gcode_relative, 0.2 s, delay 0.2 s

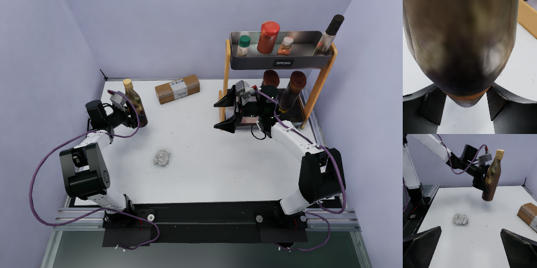R 326 -40 269, 2 100 0, 100 -2 -2, 94. L 425 301 144, 78 -57 -25, -56 -82 11, 59. Camera -161 19 949, 51 0 -86, 0 -100 0

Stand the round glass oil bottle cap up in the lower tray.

T1 G91 G1 X0.0 Y0.0 Z0.0 A0.0 B0.0 C0.0 S95.2
T2 G91 G1 X-8.0 Y-23.6 Z3.2 A-0.1 B-0.1 C-4.2 S18.0
